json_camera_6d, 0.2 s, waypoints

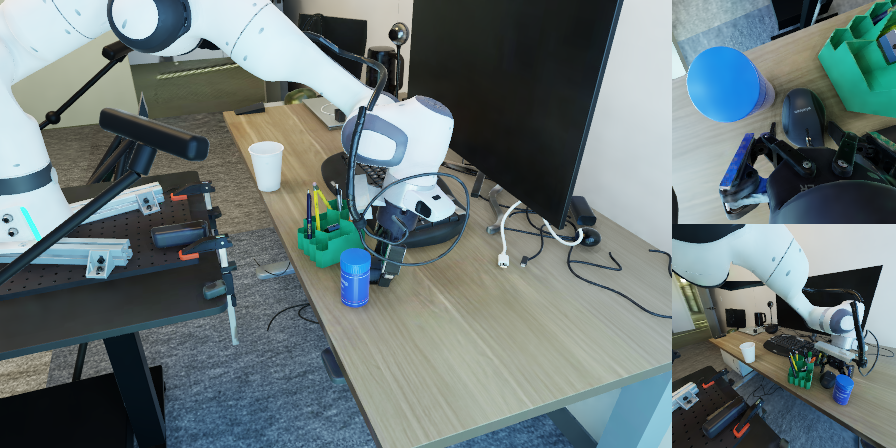R 87 93 981, -21 84 49, -2 -51 86, 89. Camera 599, 0 -85 -52
{"arm": {"position": [0.087, 0.093, 0.981], "rotation": [-0.978, -0.169, -0.125, -0.022, -0.510, 0.860], "gripper": 0.089}}

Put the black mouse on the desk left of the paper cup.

{"arm": {"position": [0.083, 0.091, 0.983], "rotation": [-0.978, -0.166, -0.128, -0.024, -0.518, 0.855], "gripper": 0.089}}
